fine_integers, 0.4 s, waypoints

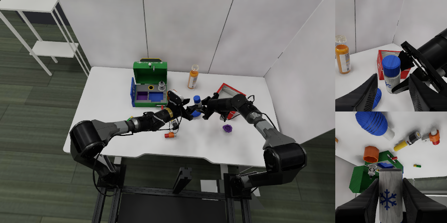R 321 -95 194, 30 63 -72, -92 39 -5, 33. L 299 -47 249, 62 -73 -28, -69 -68 24, 45. Camera -136 40 961, 48 2 -88, 8 -100 2
32104,-9527,19378,-13583,20137,4937,3349,29940,-4696,24882,20058,-6379,13299,4493

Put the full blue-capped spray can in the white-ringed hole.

32091,-9108,20370,-13297,19927,4972,0,29933,-4689,24860,20063,-6381,13295,4562
